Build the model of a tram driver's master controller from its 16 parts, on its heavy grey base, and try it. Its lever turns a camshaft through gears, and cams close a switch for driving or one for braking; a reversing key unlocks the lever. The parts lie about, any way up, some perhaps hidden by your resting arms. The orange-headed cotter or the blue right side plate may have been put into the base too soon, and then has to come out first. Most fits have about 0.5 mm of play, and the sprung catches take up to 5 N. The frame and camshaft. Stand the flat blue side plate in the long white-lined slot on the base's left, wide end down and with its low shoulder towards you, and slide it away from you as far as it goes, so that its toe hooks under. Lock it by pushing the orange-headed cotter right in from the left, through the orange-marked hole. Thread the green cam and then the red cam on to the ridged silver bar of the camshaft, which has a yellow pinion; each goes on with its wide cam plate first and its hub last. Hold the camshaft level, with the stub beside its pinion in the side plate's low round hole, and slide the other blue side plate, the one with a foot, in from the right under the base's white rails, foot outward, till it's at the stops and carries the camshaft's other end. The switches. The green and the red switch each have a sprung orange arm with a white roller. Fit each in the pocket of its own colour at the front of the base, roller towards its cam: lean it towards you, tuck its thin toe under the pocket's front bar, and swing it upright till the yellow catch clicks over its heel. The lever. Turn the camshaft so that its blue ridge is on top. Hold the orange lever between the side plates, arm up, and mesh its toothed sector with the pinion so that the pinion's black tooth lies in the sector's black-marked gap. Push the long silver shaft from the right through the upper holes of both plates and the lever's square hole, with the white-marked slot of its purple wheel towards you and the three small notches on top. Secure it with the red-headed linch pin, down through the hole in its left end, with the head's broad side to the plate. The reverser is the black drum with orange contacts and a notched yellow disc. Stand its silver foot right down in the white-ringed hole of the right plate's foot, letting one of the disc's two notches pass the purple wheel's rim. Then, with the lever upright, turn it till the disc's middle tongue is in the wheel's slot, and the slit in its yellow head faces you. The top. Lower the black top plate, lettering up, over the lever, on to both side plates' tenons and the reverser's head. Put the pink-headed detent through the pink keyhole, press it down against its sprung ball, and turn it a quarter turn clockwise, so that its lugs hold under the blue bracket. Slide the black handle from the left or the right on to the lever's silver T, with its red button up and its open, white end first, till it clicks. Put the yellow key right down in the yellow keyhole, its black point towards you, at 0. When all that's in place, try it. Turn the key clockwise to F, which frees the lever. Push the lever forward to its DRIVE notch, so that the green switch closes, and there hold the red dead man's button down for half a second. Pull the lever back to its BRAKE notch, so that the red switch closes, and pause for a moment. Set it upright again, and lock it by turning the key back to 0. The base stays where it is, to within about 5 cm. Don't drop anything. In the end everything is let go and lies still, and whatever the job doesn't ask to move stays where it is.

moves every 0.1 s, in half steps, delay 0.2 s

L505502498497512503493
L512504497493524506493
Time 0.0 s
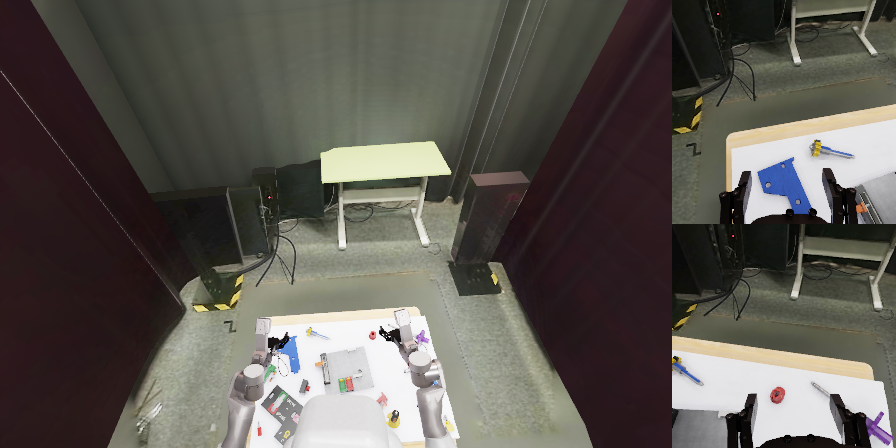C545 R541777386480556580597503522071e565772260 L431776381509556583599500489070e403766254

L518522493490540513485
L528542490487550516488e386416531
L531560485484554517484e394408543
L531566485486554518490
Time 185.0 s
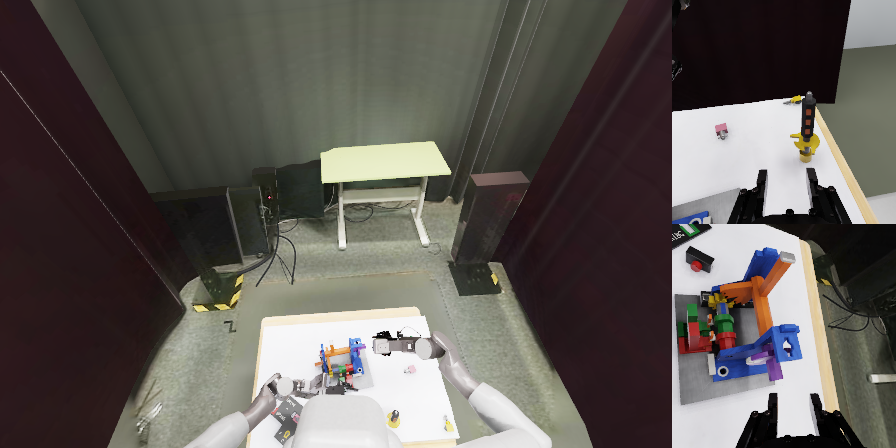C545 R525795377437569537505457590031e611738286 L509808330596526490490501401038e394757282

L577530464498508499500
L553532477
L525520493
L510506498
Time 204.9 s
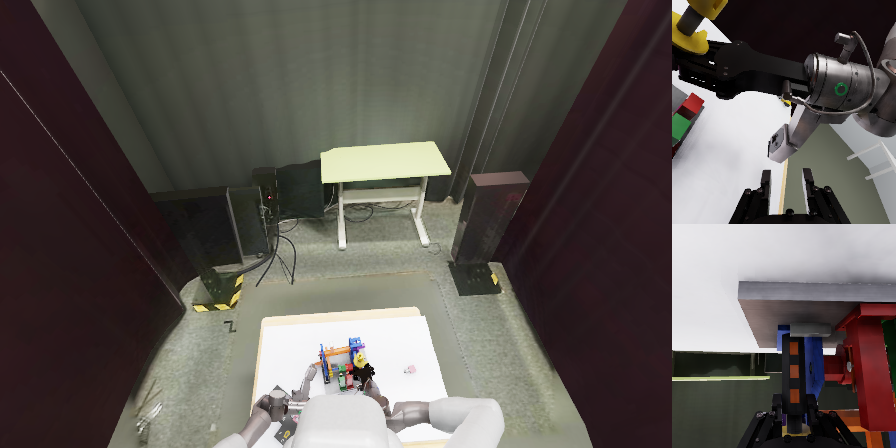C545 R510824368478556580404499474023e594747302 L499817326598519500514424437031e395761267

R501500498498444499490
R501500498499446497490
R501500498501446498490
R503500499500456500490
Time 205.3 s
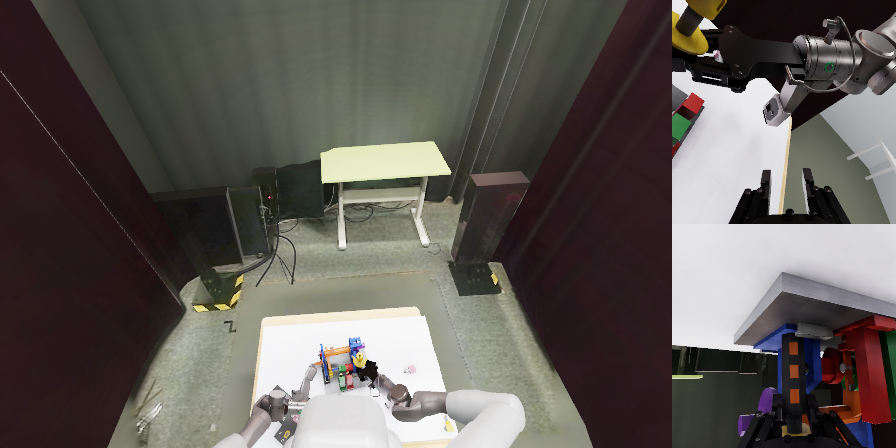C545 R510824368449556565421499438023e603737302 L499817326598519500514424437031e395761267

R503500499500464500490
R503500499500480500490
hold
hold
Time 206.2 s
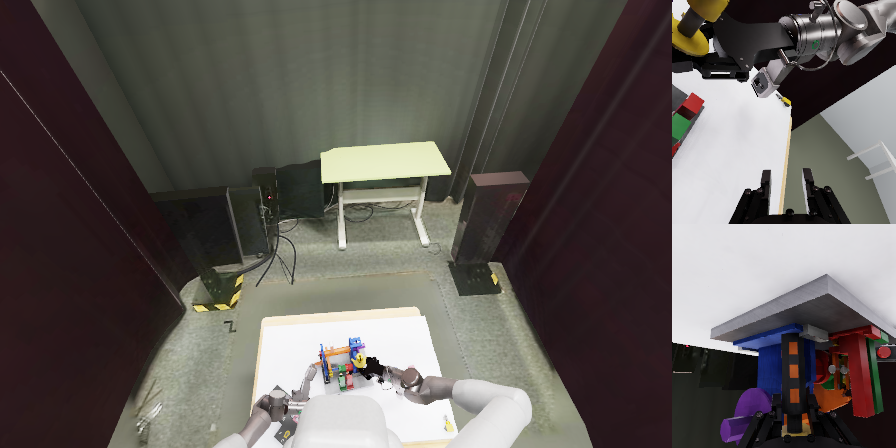C545 R510824367431555547444499417028e605732304 L499817326598519500514424437031e395761267

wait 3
R509490495 L484496502505496509500
R518482488 L467490501508494517500
R532472481 L431490498509490524507
R539468476 L405494498511488529507
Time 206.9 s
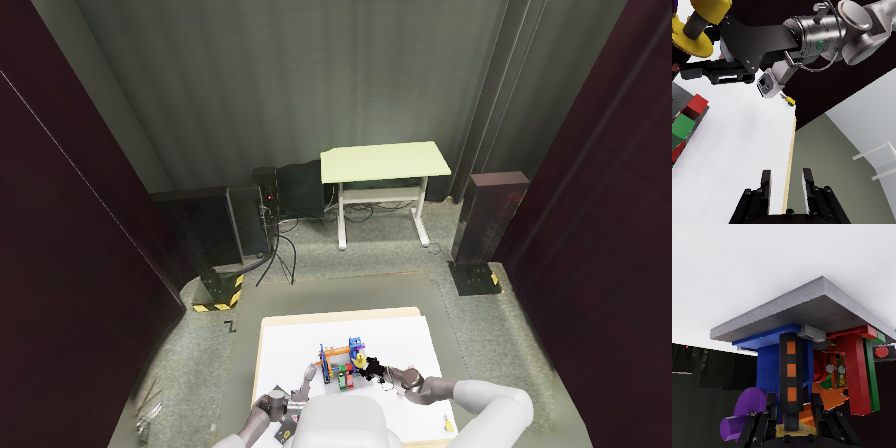C545 R511823366431555547444499417034e606731303 L497817327597523502519426436031e392759265

R536472478495504502500 L388500497512486533508
R527478483489508506500 L383500497512486532500
R521478487473520512500 L382504496512486532506
R517474490462530518500 L382508496512486532500
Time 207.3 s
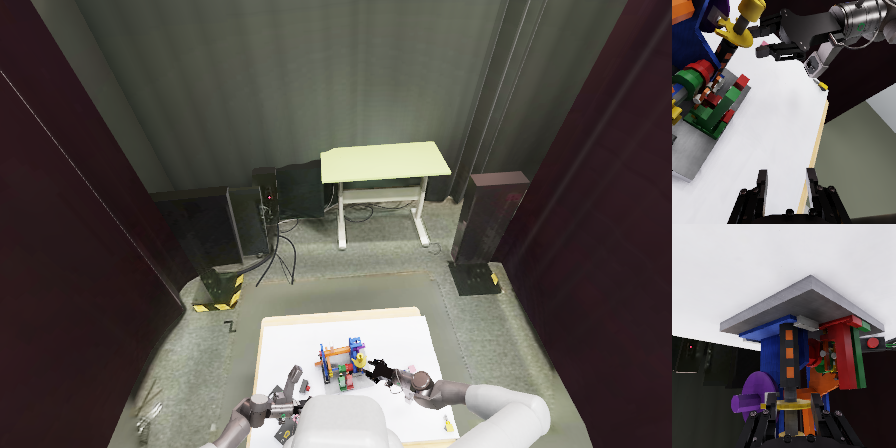C545 R517818362431556546442496419034e612726298 L478816327590542514539438432039e380748258

R512470492453534523500 L383510497512488532505
R510472491448538525500 L382512496512488532500
R509474495447540527500 L383516499512488532505
R504476495447540527500 L383520497510488533500
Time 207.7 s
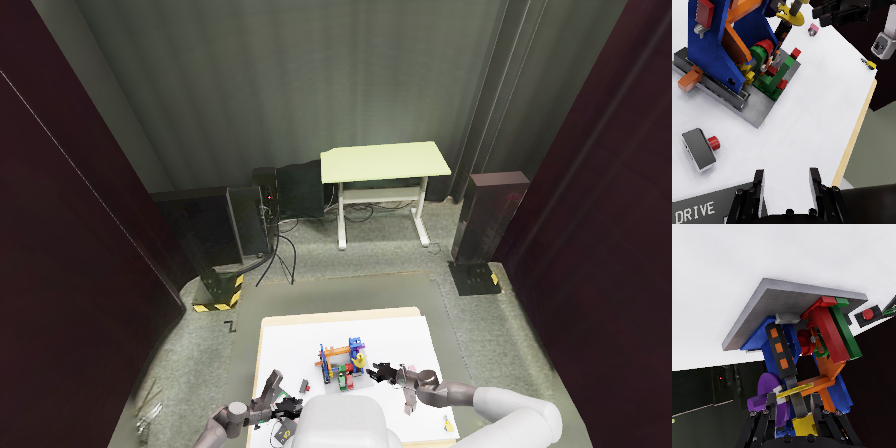C545 R521814359433560544429464440034e615722294 L454818328576559528559456432045e370731253

R504480495447538527500 L384524500510486533500
R502482494447538527500 L386526501512486532500
R504488495445540526500 L395536500512486532500
R502490494445540526500 L401544503512488533500
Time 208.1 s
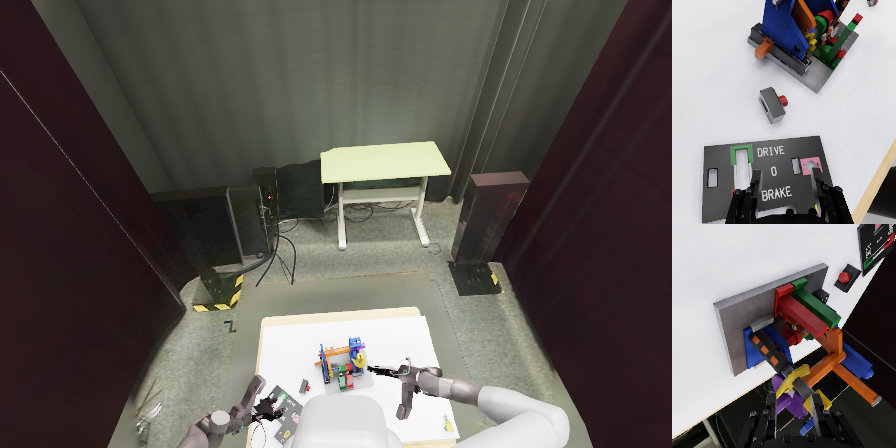C545 R522809358433563539428433483034e617720292 L430822330558571541573478436049e365717253

R502498496448538525500 L438546502507490525500
R503504497448536523500 L468544504504492517500
R503512497462526518500 L491526500501496507500
R500516500475518513500 L497508503e505514489
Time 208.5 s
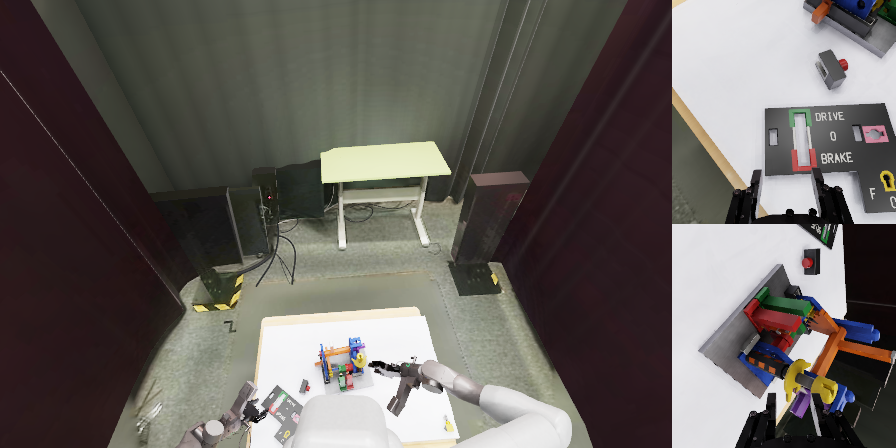C545 R522808357431564533444423532034e617720291 L414830332539577551581498441049e365715253

R499514497487508505500 Le501506492
R499506497
L499502497
hold
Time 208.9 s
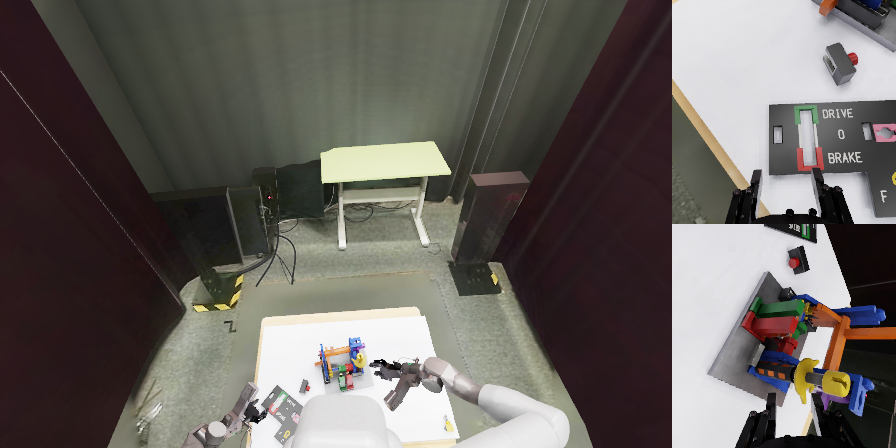C545 R522810357430564530454426549034e616721291 L413832332537577552581500442049e366719251

hold
L507518509
L514532519
L513524521499500497500
L511518520
L507518518
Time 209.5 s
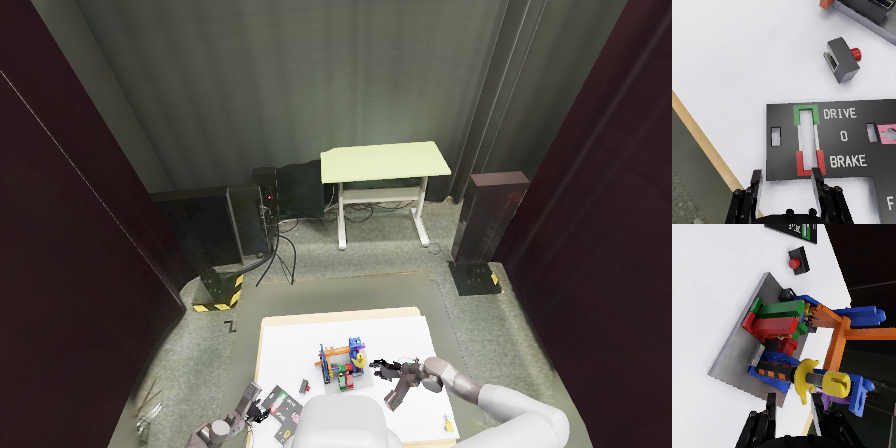C545 R522810357429564530454426549034e616721291 L415836334537578551581500441049e367724249

L511520516
L508516512
L508512512
L507510509
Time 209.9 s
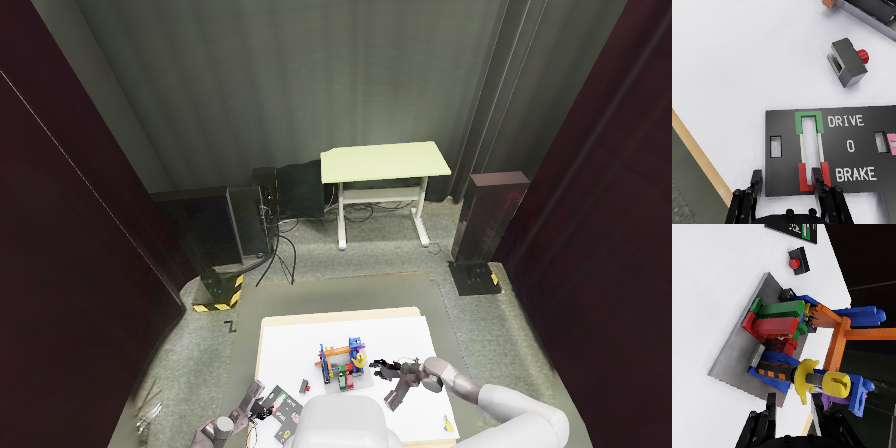C545 R522810357429564530454426549034e616721291 L416840336537578550581499441049e370730249

L507510509
L507512509
L505510509
L504504506500500500460
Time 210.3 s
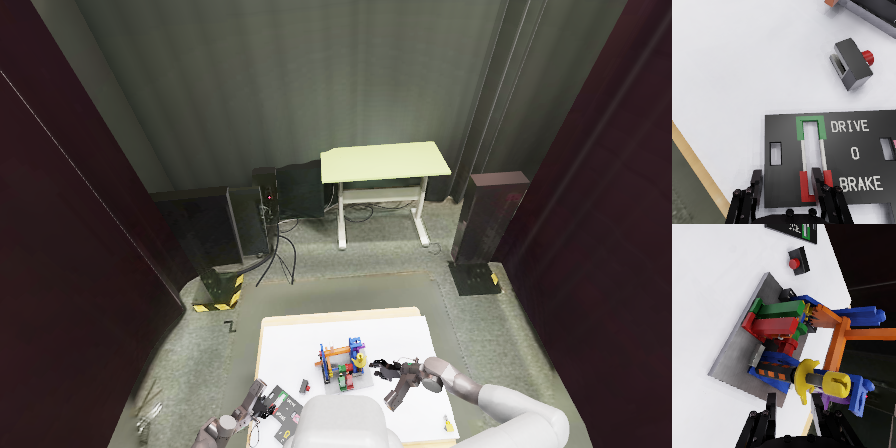C545 R522810357429564530454426549034e616721291 L417842338537578550581499441049e371734249

L501500503500500500460
L501498503500500500460
L502500501500500500460
L502500501500500500460
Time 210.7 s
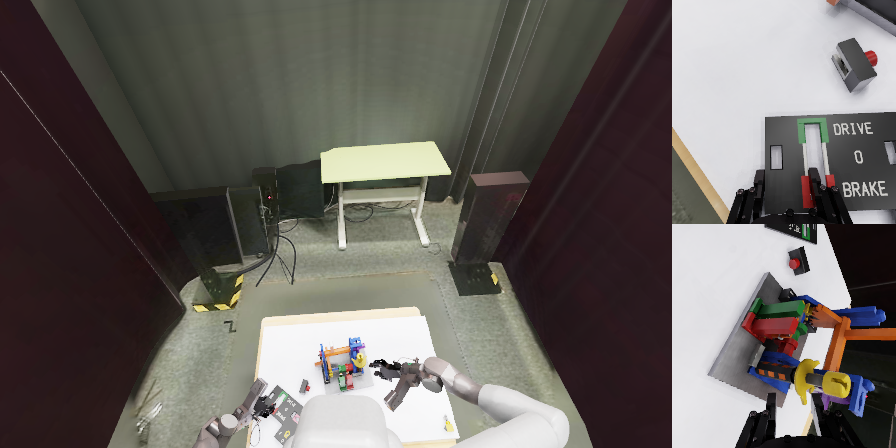C545 R522810357429564530454426549034e616721291 L418843339537578550581499441043e372735250

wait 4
L500484500
L500468500
L499454502
L500448500
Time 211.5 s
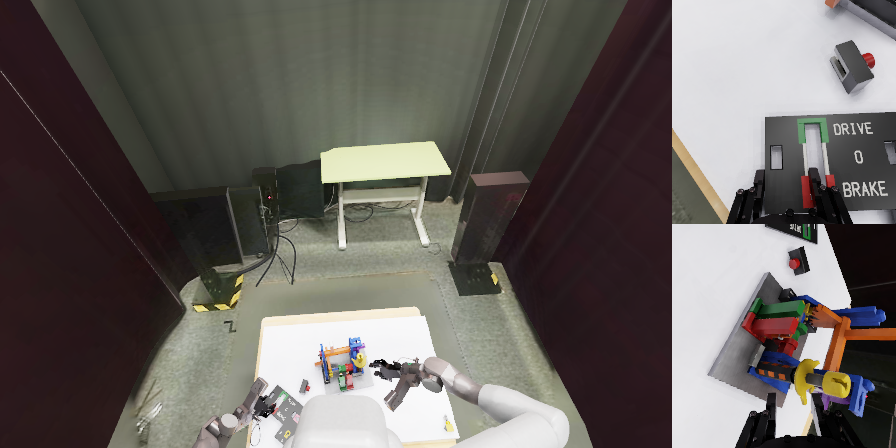C545 R522810357429564530454426549034e616721291 L418841339537578550581499441043e371734250

R497490503491508505500 L514446513502494490490
R494482504484516511500 L526446526502488479490
R483466510477528518500 L536444553504482471490
R477458512468538523500 L541440572505480467490
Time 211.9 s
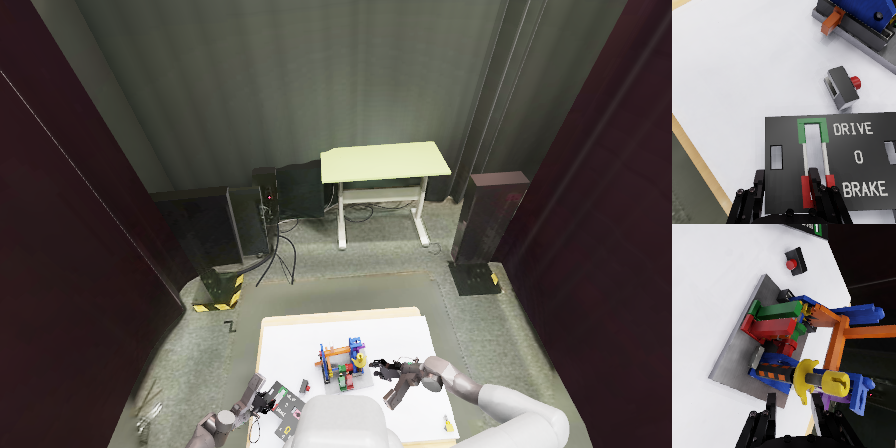C545 R522810357429564530456427552034e616721291 L419833340538577551582497443043e368727250

R469448515465540526495 L546438590508478466490
R467448516462540527495 L544442595508476466490
R464448517462540527494 L544446600507476464490
R462448516464538528500 L542446599506478466490
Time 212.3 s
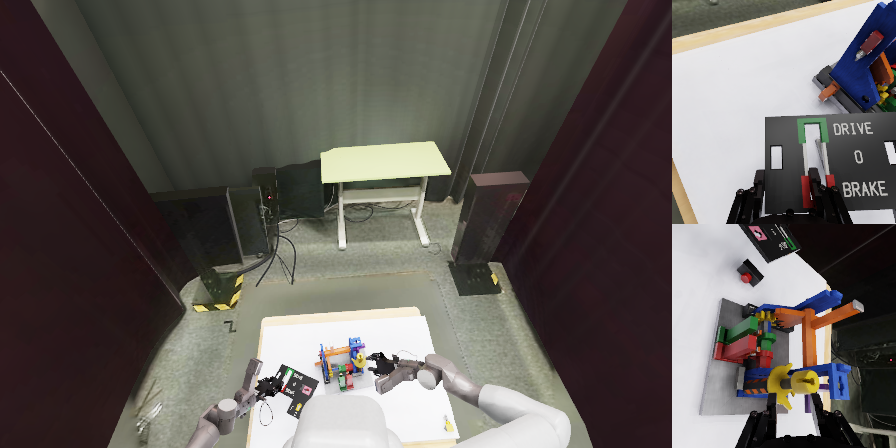C545 R517800360427559535488439578031e617721291 L429821354547565560587477456043e371734251

R456448516464538528500 L541446601506476466490
R457448518462540527500 L540448603507476464490
R454448519462540527500 L541452601507476464490
R454450519465538526500 L539452600506476466490
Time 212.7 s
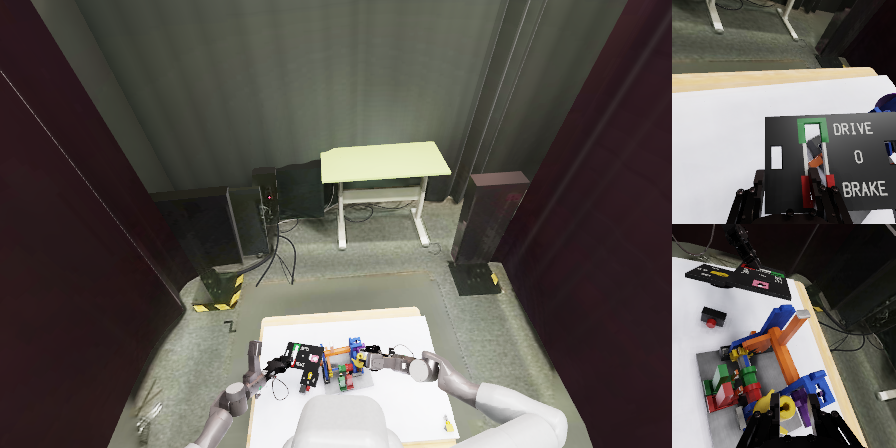C545 R510791364427555541524464590027e616722292 L438811373551550570585456470043e380747255

R453452519464538528495 L542452599507476464490e576566542
R452452520464540528495 L542454599507476464490e583562545
R451454522464540528500 L543458593505474463490
R447456521464538528500 L540458589505474463490
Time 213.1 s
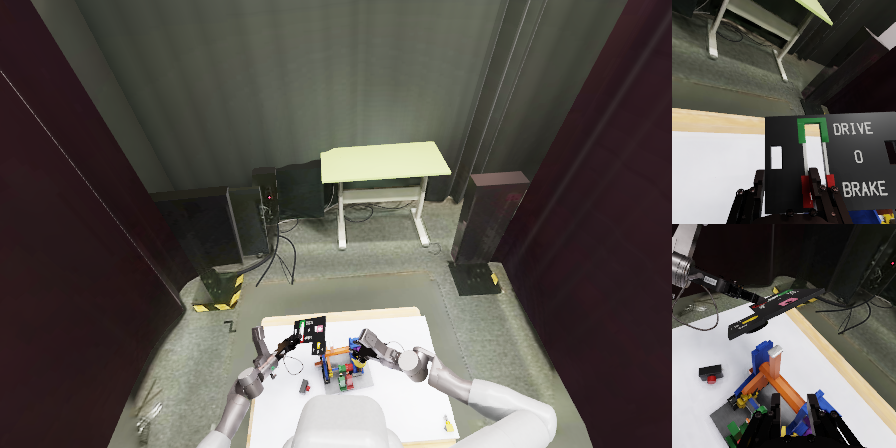C545 R502781369430554548555496584024e613726295 L447803392549535580575437481043e393760263

R448460523462538527500e454556526 L534468563505480469490
R446462524462538527500e444562528 L524480541504484476490
R444472528464538528500 L507492518503492488490
R445482531467536527500 L499496506
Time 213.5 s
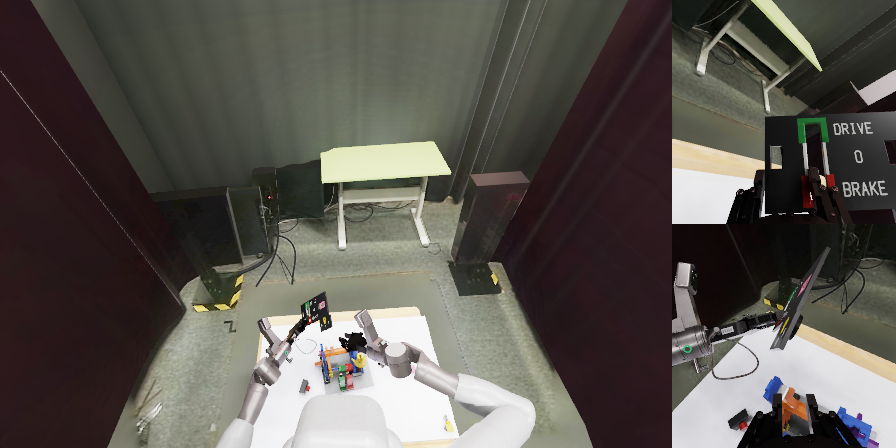C545 R492773375435555553574529560023e605734301 L455796406543522588561422489043e406767270

R456496527476526520500 L494498504
R467504521483518514500 L494498504
R484506511491508507500 L495498502
R492502503 L495496502
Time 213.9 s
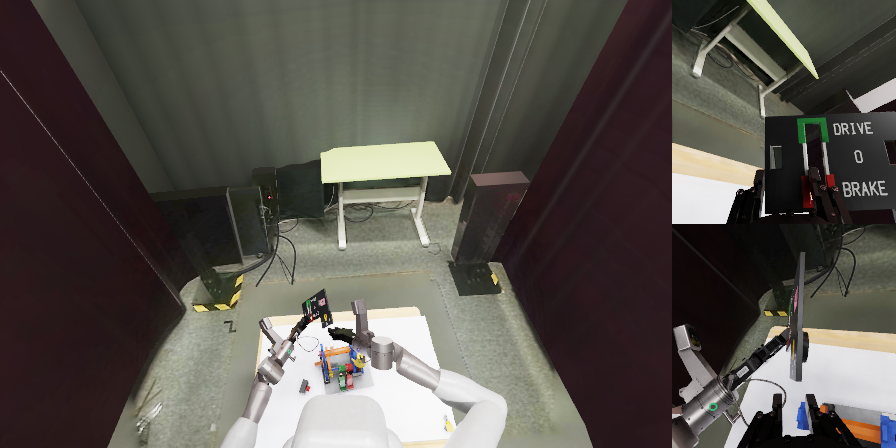C545 R483771380439556556578552534023e595744306 L456796407542520588559420490043e409768271

L495498502
hold
hold
hold
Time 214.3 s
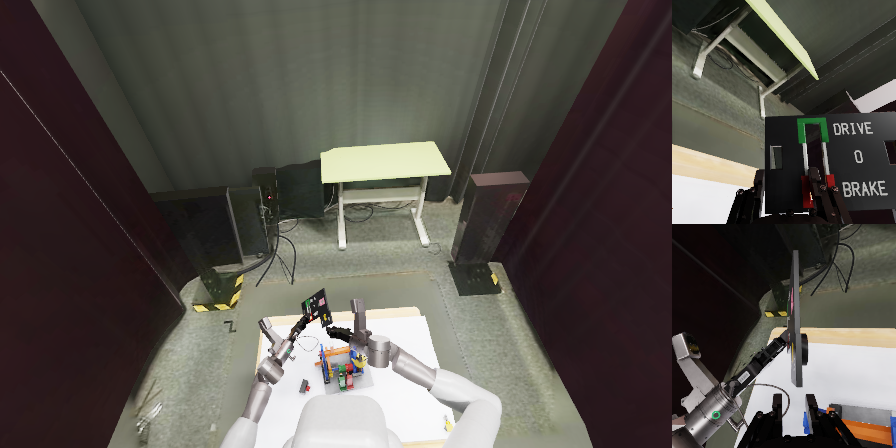C545 R482771381439556556578554531023e592745307 L456795408542519589559420490043e409768271

R490514513
R481524524
R483520519
R483514514
R483514514
R485514515
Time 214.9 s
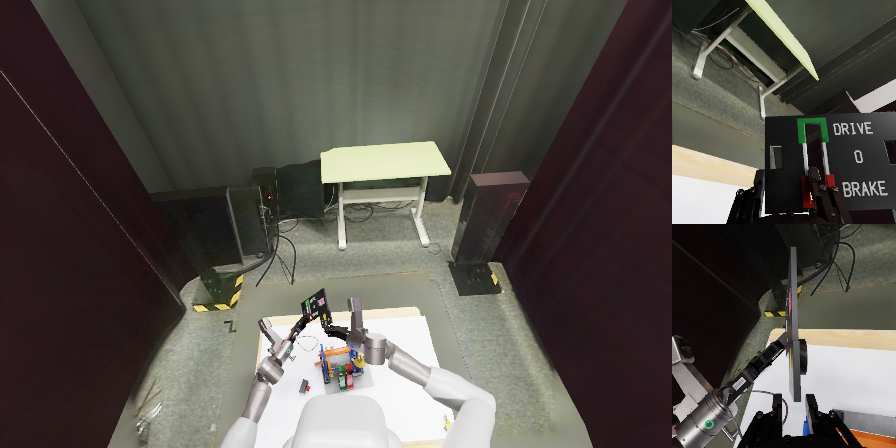C545 R479775385439556556578554531023e589746309 L455796408542519589559420490043e409768271

R488510512
R491508511
R490506509
R492506509
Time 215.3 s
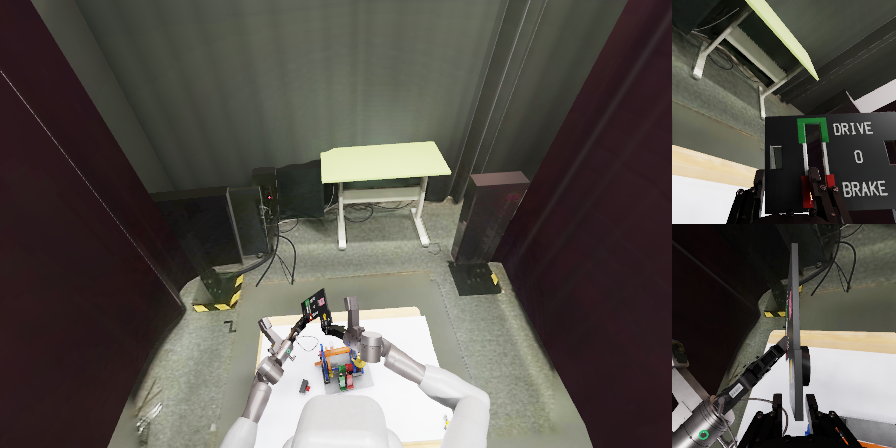C545 R476777387439556556578554531023e586747310 L455795408542519589559420490043e409768271

R490506509
R492506508
R496502505503498499478
R498500504503498499478
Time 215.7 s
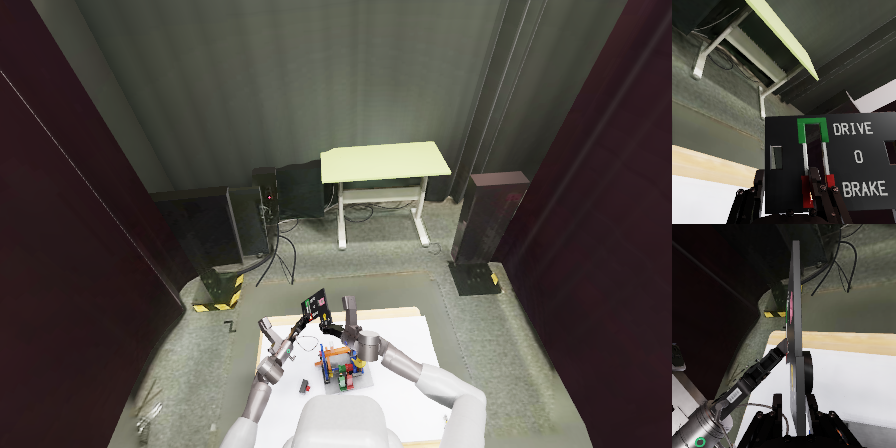C545 R474779389439556556578554531023e584748311 L455795408542519589559420490043e409768271

R499500502500500500488
R500500500500500500495
R502500501500500500495
R502500501500500500495
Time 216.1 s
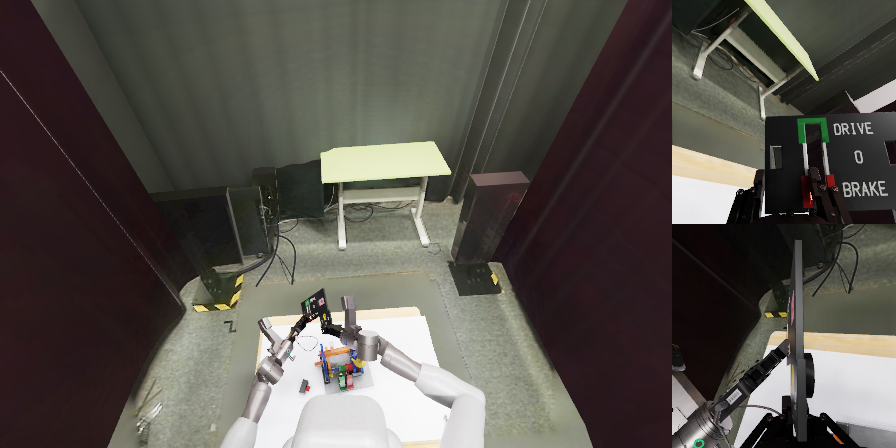C545 R474779389438556556578554532006e583748311 L455795408542519589559420490043e409768271

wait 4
L503500499500500500514
L503500499500500500508
L501500498500500500507
hold
hold
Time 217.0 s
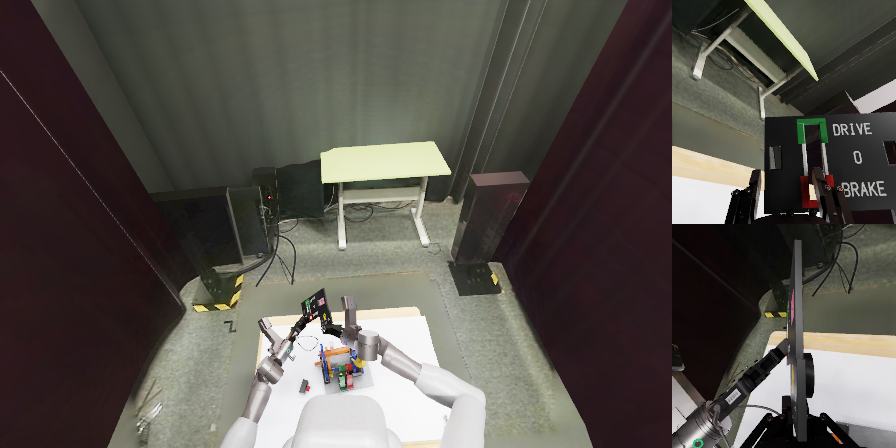C545 R474779389438556556578554532006e584748311 L455795408542519589559420489051e409768271

hold
L494500489
L488496477
L478494464
L477492457
L477490448497502501500
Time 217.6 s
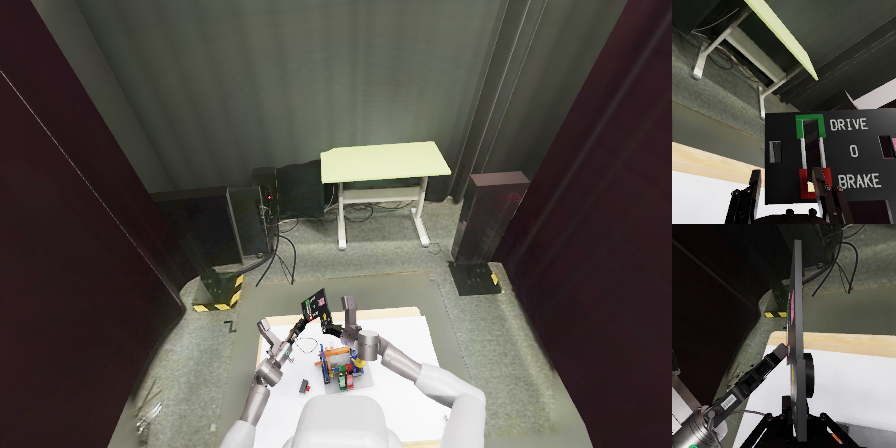C545 R474779389438556556578554532006e584748311 L454795405542519589559420489051e407768268

L477488442497504503500
R505494493496500509495 L495482430492514508500
R511488485492498518495 L516478418486522511500
R535490469485498530495 L539468415482530516500
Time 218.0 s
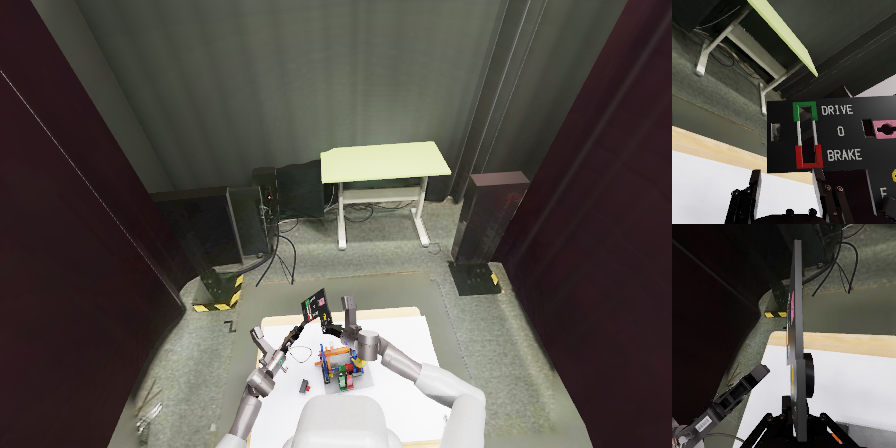C545 R474779389438555555577555532006e585748310 L451792394544522587560421489051e401765259

R550494456479496539495 L555468415481532518500
R566504448478496541495 L566466419482534516500e473480497
R570510445478498541495 L571470422482534516500
R571518442477498542495 L573470427481534518500
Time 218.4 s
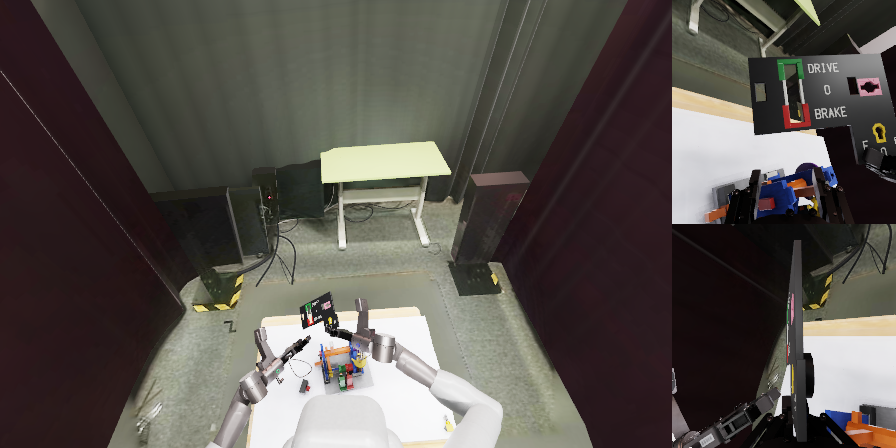C545 R480776382423544547560575528006e594747302 L459788377557539573566426487051e392759254

R569522441477496542495 L576470431481534518500
R571534442476496540495 L579476434482536516500
R570540443476496540495e526494439 L581482435482536516500
R564550449475498537495e510508452 L575496443484536517500
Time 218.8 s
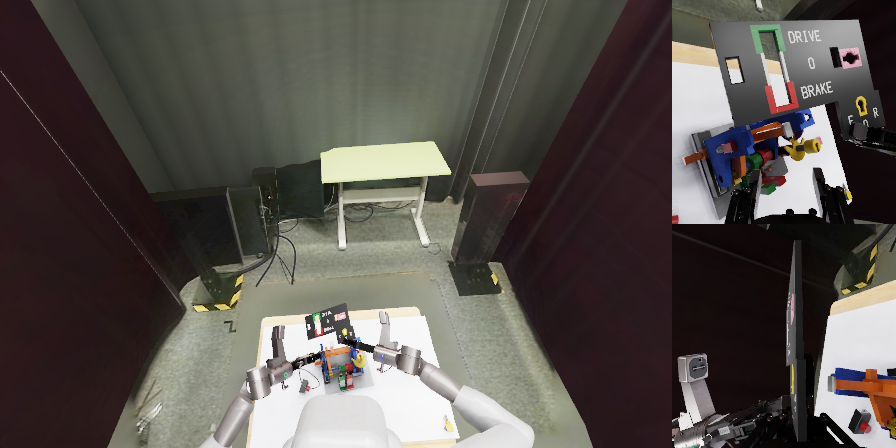C545 R492776370410523538531593517006e605743289 L473784361566557550572432482051e391758260

R554556456476498535495 L572506450485534515500
R535556469483498525495 L548522471488524512500e500486565
R518552484489500515495 L526530485492518508500e490480548
R506528492495500507495 L506524496496508505500
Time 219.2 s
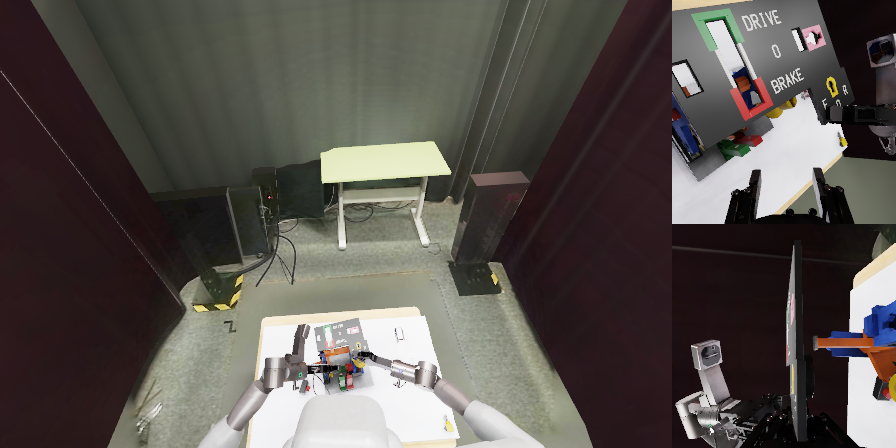C545 R503784361406503533505600503006e608744281 L487785350568569526574438474051e394759273

R502512496 L501508498
hold
hold
hold
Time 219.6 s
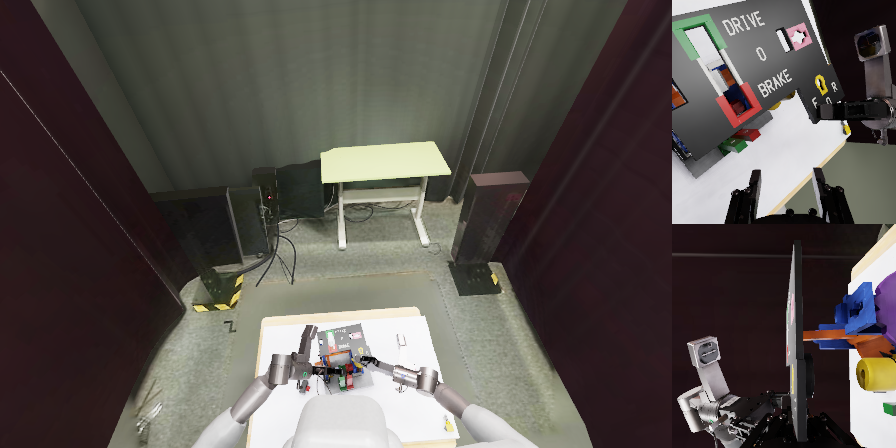C545 R504789359406500533500600500006e606747280 L489789348567571521574439471051e393757278

hold
R500506500
R500512500
R500516500
R497516501
R499510502
R499508502
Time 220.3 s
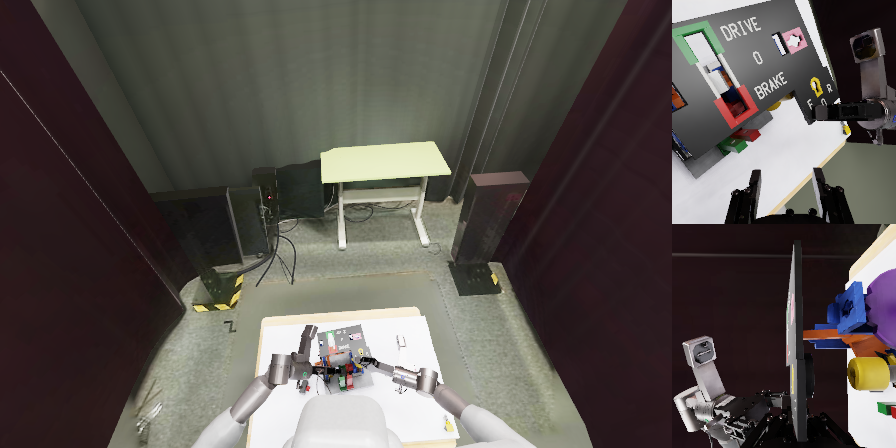C545 R504791359406500533500600500006e605747281 L489789349567571521574439471051e393757278

R499510502
R498508499
hold
hold
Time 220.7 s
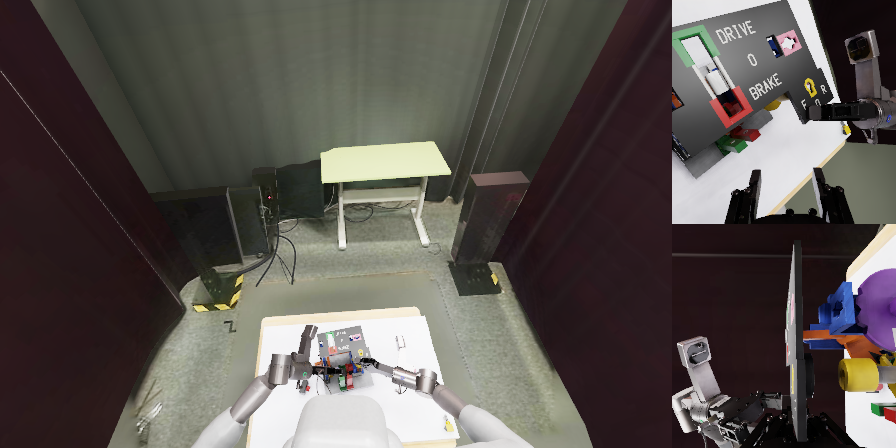C545 R504793359406500533500600500006e604749281 L489789348567571521574439471051e393757278

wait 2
R499512502
R499522502
R500526500
R502522501
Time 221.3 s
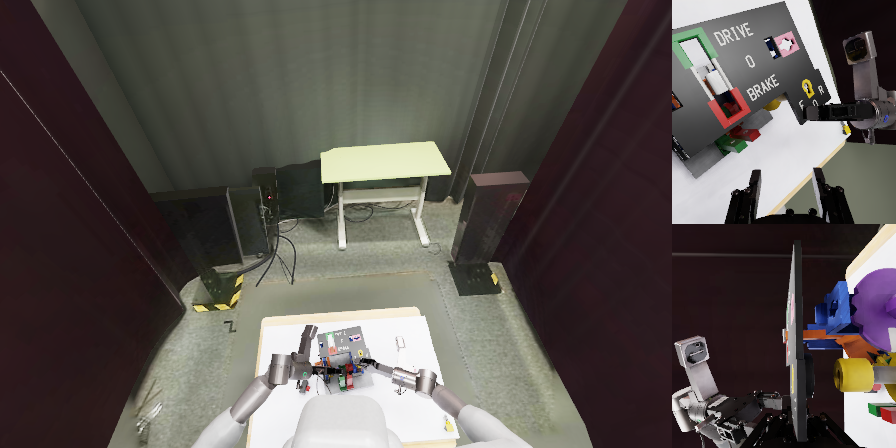C545 R504795359406500533500600500006e603749281 L489789348567571521574439471051e393757278

R501518503
R499516502
R498514499
R500510500
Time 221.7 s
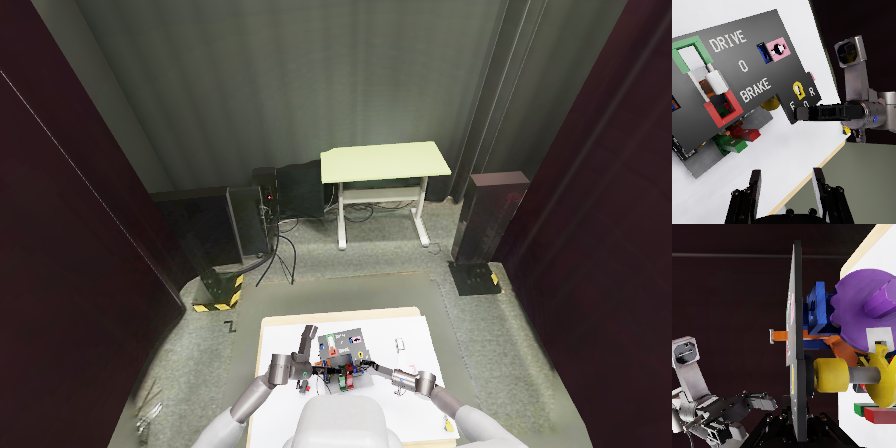C545 R504799360406500533500600500006e601751282 L489789348567571521574439471051e393757278

R500510500
R501514503
R502512501
R502506501
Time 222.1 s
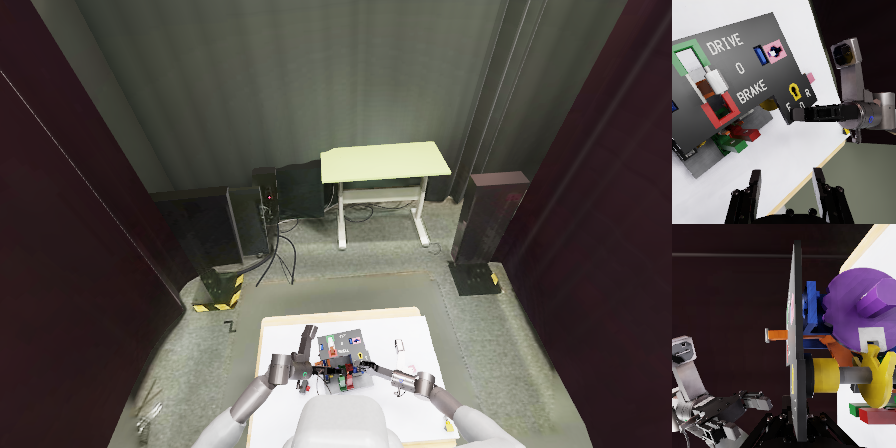C545 R504801359406500533500600500006e600752282 L489789348567571521574439471051e393757278

hold
hold
R500502500500500500514
R500502500500500500511
R500502500500500500509
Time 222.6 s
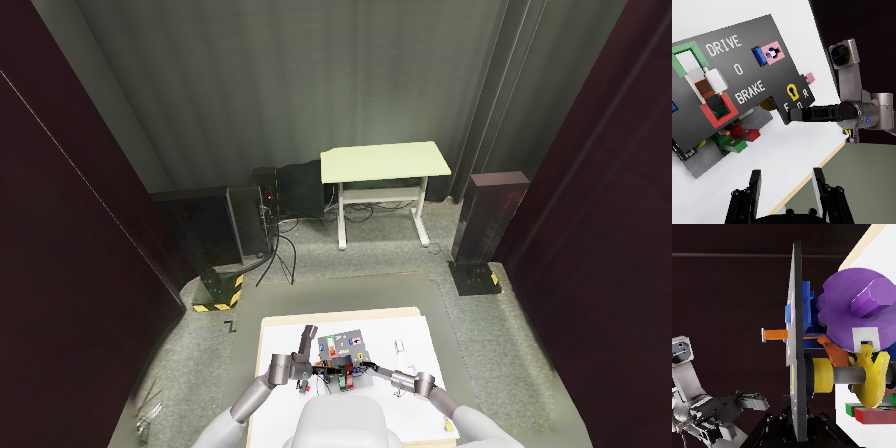C545 R504802359406500533500600500007e599753282 L489789348567571521574439471051e393757278

hold
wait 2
R513498495
R528496490
R547500483
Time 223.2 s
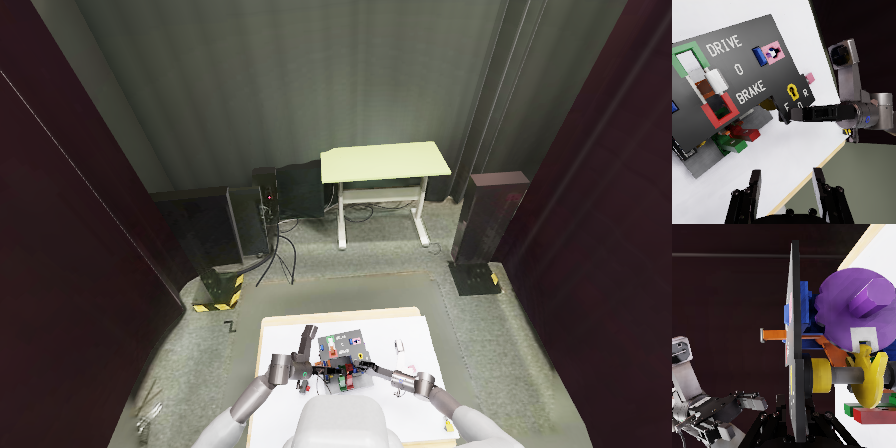C545 R504802359406500533500600500016e600752282 L489789348567571521574439471051e393757278

R553502479
R550504480502496494500
R543504482508492492500
R538504482521480483507
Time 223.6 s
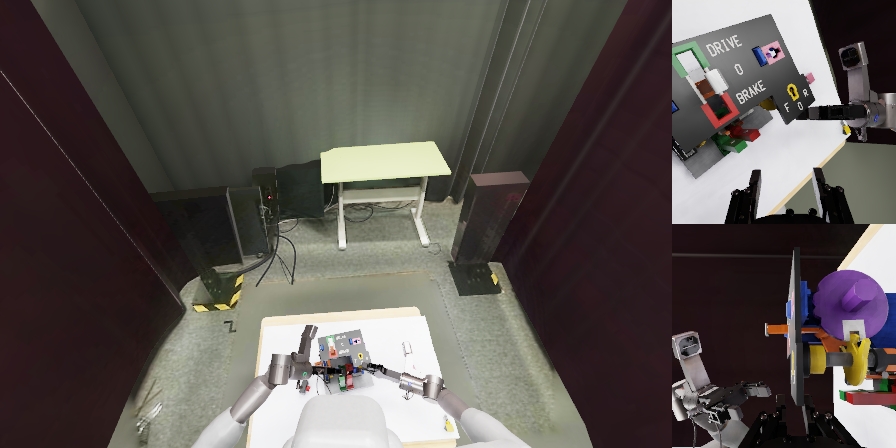C545 R513801356405500532500600501016e604749281 L489789348567571521574439471051e393757278

R539510480532470472507
R539510486541462466509
R536514487545460463506
R535516494544458465507
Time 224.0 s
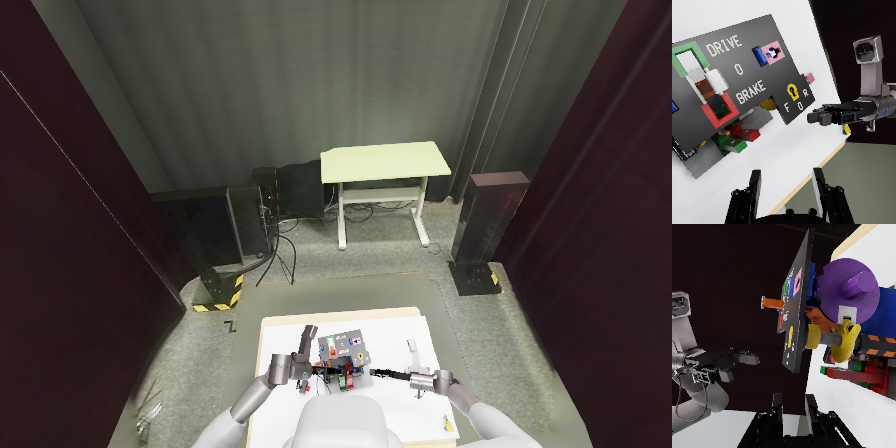C545 R520804351402510516513597519023e607744283 L489789348567571521574439471051e393757278

R537518494543458466505
R541522500543458466506
R545524502542458464500
R546524509541460466506
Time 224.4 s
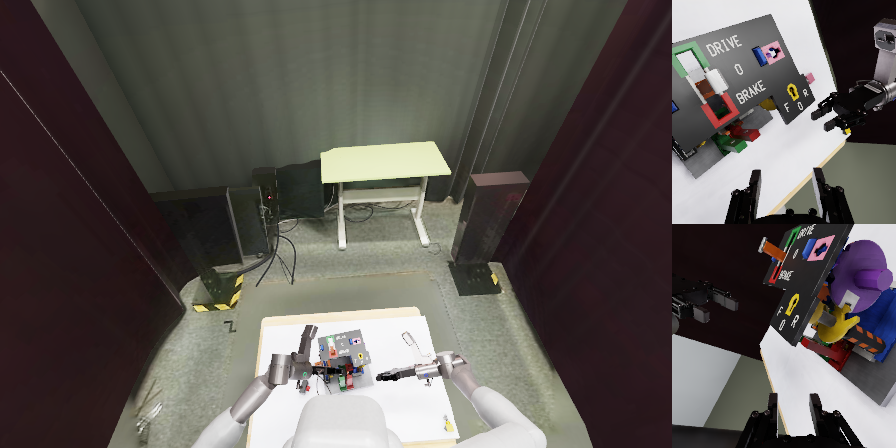C545 R527809348406534492525581554031e608739290 L489789348567571521574439471051e393757278

R547524512540458467500
R553526519537460466506
R556524522537460464500
R557520529535460465505
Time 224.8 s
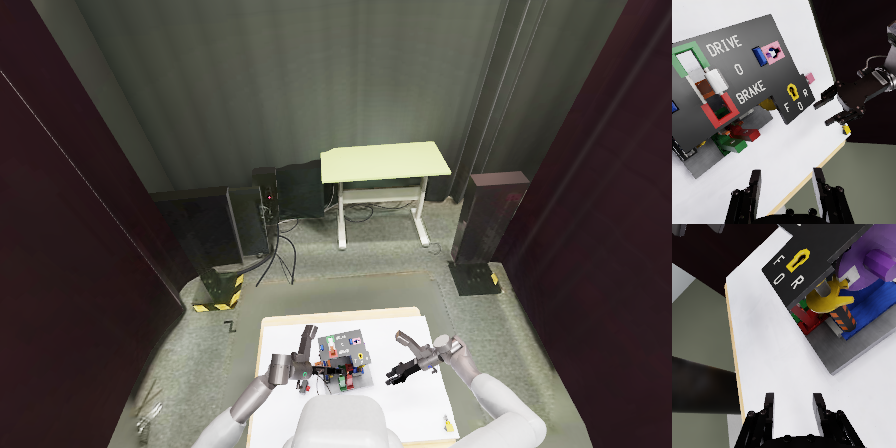C545 R537816348423561479522555581038e609734295 L489789348567571521574439471051e393757278

R558520532533460464500
R558518538533462464500
R558516538531462463500
R558514543531462463500
